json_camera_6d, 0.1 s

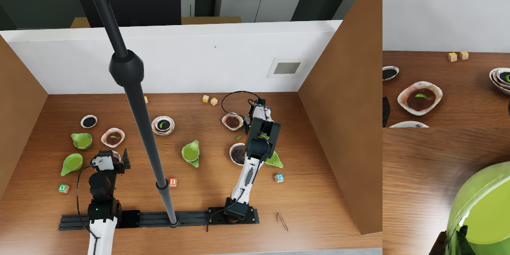R 340 48 1124, 19 51 84, 96 -29 -5, 6. L -334 106 889, -7 -78 62, 100 -6 3, 101. Camera 995, 2 -56 -83
{"right": {"position": [0.340, 0.048, 1.124], "rotation": [-0.219, -0.812, 0.541, 0.956, -0.289, -0.046], "gripper": 0.006}, "left": {"position": [-0.334, 0.106, 0.889], "rotation": [-0.010, -0.617, -0.787, 0.998, -0.057, 0.033], "gripper": 0.101}}

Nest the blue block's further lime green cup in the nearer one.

{"right": {"position": [0.341, 0.043, 1.121], "rotation": [-0.218, -0.817, 0.534, 0.956, -0.290, -0.053], "gripper": 0.000}, "left": {"position": [-0.334, 0.106, 0.889], "rotation": [-0.009, -0.617, -0.787, 0.998, -0.057, 0.033], "gripper": 0.101}}
